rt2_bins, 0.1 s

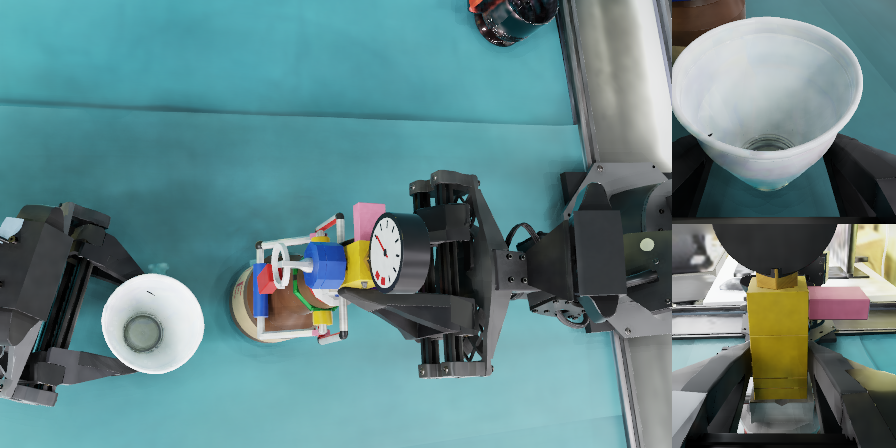R -42 -19 212, 7 99 10, 100 -7 -1, 26. L -62 105 51, -31 -91 -29, -95 31 3, 53. Camera -114 199 696, 19 -38 -90, -9 -92 37

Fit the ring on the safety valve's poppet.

0 128 128 128 128 128 128 255 132 125 127 129 127 134 63
